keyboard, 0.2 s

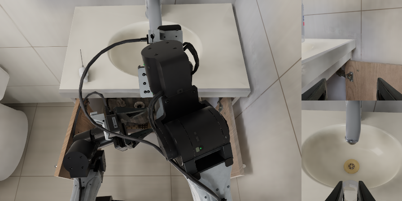R 21 401 273, -8 52 85, 100 0 10, 17. L -15 527 180, 93 -20 30, 31 0 -95, 56. Camera 981, 0 91 41, 100 0 0

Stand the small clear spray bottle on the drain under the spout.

R> a1 f2 w4 x15
